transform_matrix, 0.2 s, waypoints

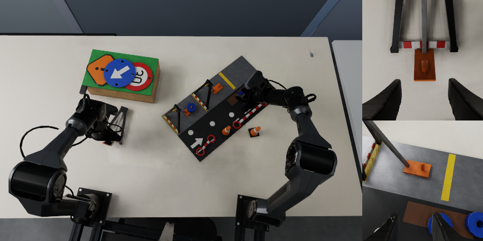R 445 -253 83, 34 57 -75, 80 -59 -8, 34. L 238 268 77, -16 5 -99, -31 -95 0, 52. Camera 43 -14 970, 30 0 -95, 4 -100 1
right matrix: 0.486 0.804 0.341 0.445 0.576 -0.589 0.567 -0.253 0.657 -0.079 -0.750 0.083; gripper: 0.034
left matrix: 0.939 -0.306 -0.157 0.238 -0.302 -0.952 0.047 0.268 -0.164 0.003 -0.987 0.077; gripper: 0.052

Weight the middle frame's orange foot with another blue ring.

right matrix: 0.428 0.849 0.311 0.450 0.634 -0.527 0.566 -0.277 0.644 -0.045 -0.764 0.067
left matrix: 0.939 -0.309 -0.154 0.237 -0.305 -0.951 0.046 0.269 -0.160 0.003 -0.987 0.061
